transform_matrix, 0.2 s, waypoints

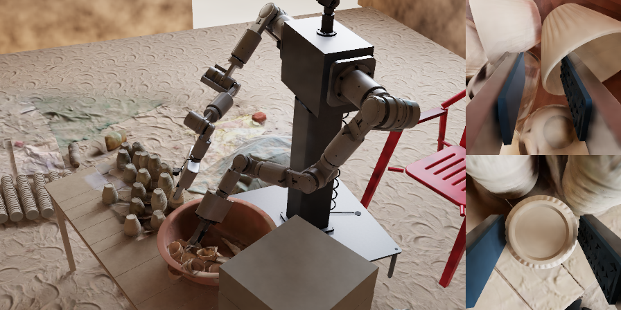R 520 -122 63, 39 -18 -91, -39 -92 1, 48. L 531 166 62, 63 30 -72, -57 -44 -69, 24. Camera 867 1474 1346, -28 -78 -56, -94 34 0
right matrix: 0.837 -0.390 0.385 0.520 -0.348 -0.921 -0.176 -0.122 0.423 0.013 -0.906 0.063; gripper: 0.048
left matrix: 0.521 -0.574 0.632 0.531 -0.846 -0.443 0.295 0.166 0.111 -0.689 -0.716 0.062; gripper: 0.024

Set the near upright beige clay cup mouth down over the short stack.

right gripper: 0.038
left matrix: 0.521 -0.574 0.632 0.531 -0.847 -0.443 0.295 0.166 0.110 -0.689 -0.716 0.062; gripper: 0.018
